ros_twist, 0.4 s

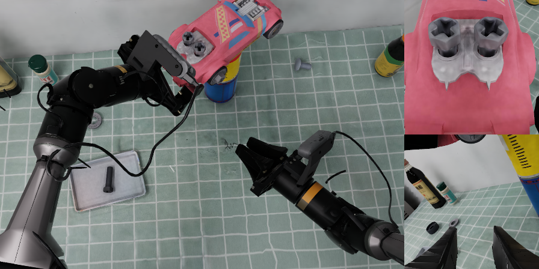R 319 -59 168, 74 66 -16, 50 -69 -53, 27. L 452 59 245, 44 -62 -65, -81 -58 0, 99. Camera 91 49 953, 32 -3 -95, -10 -100 0

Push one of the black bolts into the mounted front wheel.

right_twist: {linear: {x: -0.124, y: 0.056, z: -0.033}, angular: {x: 0.21, y: 0.43, z: 0.05}}
right_gripper: {position: 0.027}
left_twist: {linear: {x: -0.046, y: 0.058, z: 0.048}, angular: {x: 0.00, y: 0.04, z: 0.02}}
left_gripper: {position: 0.100}
